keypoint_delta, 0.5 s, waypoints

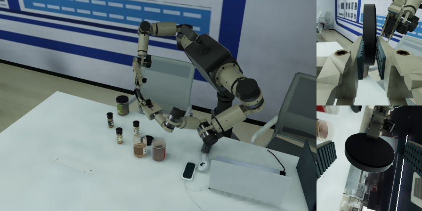R -109 971 1580, 15 14 -98, 17 -98 -11, 74. L -97 977 1498, -48 0 88, 87 -16 47, 12. Camera 1276, 0 56 83, 100 0 0

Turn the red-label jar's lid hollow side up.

R509499501519504503446498493 L500500500490510494511491505
